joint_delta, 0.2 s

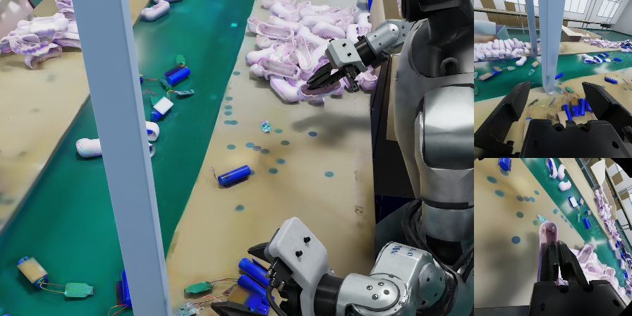R joints 40 -51 -22 -18 10 -10 23, 186 -303 81, 80 17 -58, 53 -66 54, 2. L joints -6 23 67 -37 -4 60 -82, 218 289 168, 90 -33 -27, -32 -94 9, 82. Camera 127 783 721, 15 -78 -60, -98 -19 0

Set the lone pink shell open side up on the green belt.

R457426463446671641573498
